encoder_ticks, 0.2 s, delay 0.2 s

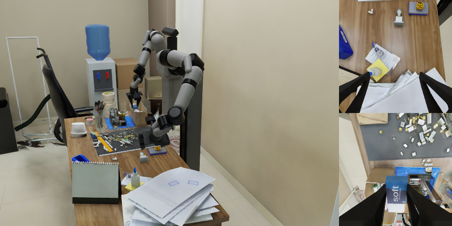R joints -67 95 -110 -142 -10 38 -37, 210 -251 169, -1 0 -100, 100 -2 -1, 34. L joints -30 97 -58 -76 29 -52 -66, 292 461 207, 1 -57 -82, -100 0 -1, 89. Torso joints 689. Base. Camera 638 1714 847, -31 -89 -34, -95 33 0
1281,3133,801,437,1934,2482,1622,34,1708,3157,1390,1178,2379,1452,1301,89,689,0,0,2048

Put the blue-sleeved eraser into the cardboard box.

1259,3295,733,534,1838,2279,1650,0,1708,3157,1390,1178,2379,1452,1301,90,689,0,0,2047
